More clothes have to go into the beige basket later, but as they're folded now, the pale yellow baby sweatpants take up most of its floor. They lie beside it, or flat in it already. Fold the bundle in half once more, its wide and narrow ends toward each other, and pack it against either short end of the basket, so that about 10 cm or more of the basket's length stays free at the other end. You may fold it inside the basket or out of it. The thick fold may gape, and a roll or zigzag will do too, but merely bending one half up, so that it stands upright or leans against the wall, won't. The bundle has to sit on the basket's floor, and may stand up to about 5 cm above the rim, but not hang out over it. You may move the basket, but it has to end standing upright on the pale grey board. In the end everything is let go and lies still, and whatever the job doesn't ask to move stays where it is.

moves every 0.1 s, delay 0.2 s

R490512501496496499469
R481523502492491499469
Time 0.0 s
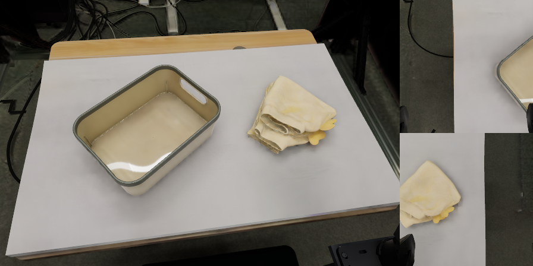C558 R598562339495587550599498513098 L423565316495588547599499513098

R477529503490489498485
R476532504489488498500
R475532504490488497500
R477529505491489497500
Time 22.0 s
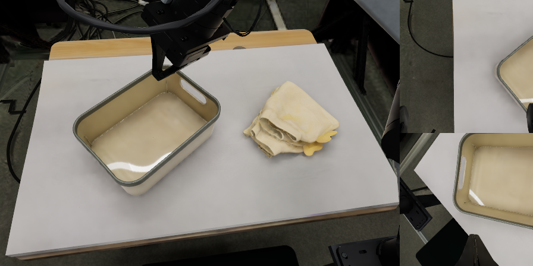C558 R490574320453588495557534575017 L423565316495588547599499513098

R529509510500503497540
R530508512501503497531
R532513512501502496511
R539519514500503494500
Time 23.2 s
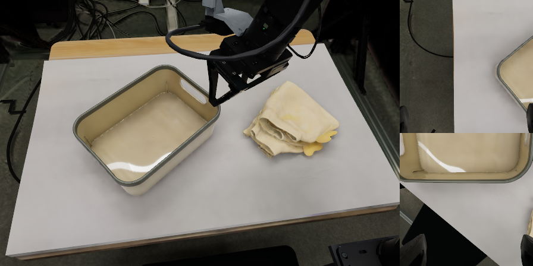C558 R517590326468594493570529565079 L423565316495588547599499513098

R530514512502502495500
R531515511502501495500
R534517511501501495500
R541521513500502493500
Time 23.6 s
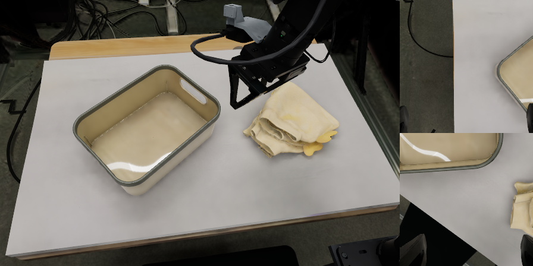C558 R528595329473596492574526563079 L423565316495588547599499513098

R530515511501501495500
R530515510501501494500
R533517510501501494500
R539520511501502493500
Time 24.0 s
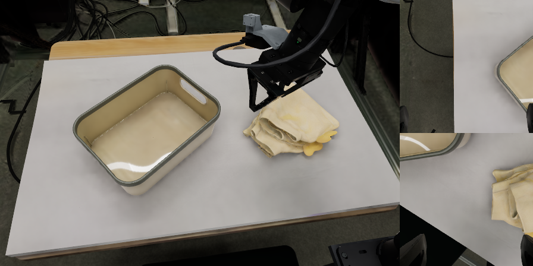C558 R537600332478597491577523559079 L423565316495588547599499513098

R532516509501501494500
R528513508501500495500
R524511507502500495500
R524511507501500496500
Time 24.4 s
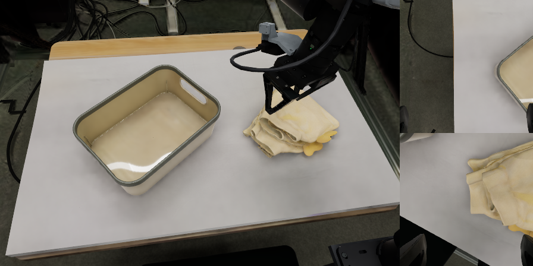C558 R546606334483598490580520556079 L423565316495588547599499513098

R522510506501500496500
R519509505501500496500
R516508504501500496500
R515507504501500497500
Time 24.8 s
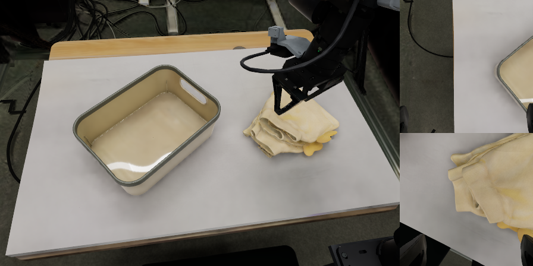C558 R551608336485598490582518555079 L423565316495588547599499513098

R515507504501500497500
R515508503501500497500
R515508503501500497500
R512506502
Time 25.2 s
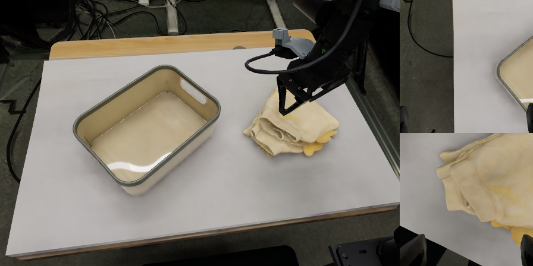C558 R554610337487599490582516554079 L423565316495588547599499513098

R510504502
R508503502
R507503501
R507503501
